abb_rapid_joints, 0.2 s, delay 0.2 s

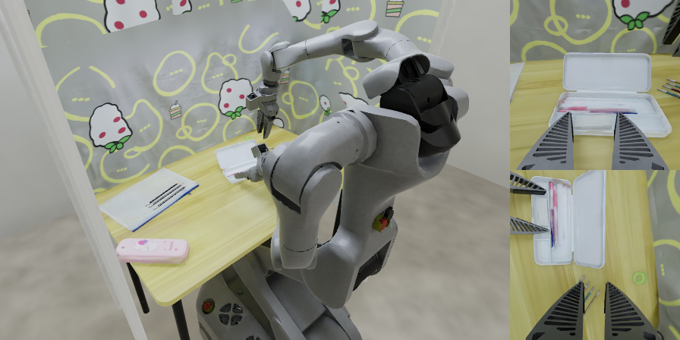R joints 21 -36 -121 -76 34 -40 55, 652 -255 114, 19 -3 -98, 97 -15 19, 37. L joints 82 -5 40 -105 -24 46 47, 567 -89 21, 82 -10 -57, -12 -99 0, 76. Camera -276 568 765, 63 -53 -56, -64 -77 0
T_ROB_R: MoveAbsJ [20.6,-35.9,-121.1,-75.7,33.7,-40.1,55.3], vmax, fine, tool0;
T_ROB_R: g_MoveTo 36.5;
T_ROB_L: MoveAbsJ [82.4,-4.7,40.2,-105.0,-23.6,46.4,47.3], vmax, fine, tool0;
T_ROB_L: g_MoveTo 76.4;

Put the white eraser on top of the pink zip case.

T_ROB_R: g_MoveTo 37.1;
T_ROB_L: MoveAbsJ [82.4,-4.5,40.2,-105.2,-23.5,46.2,47.1], vmax, fine, tool0;
T_ROB_L: g_MoveTo 62.2;
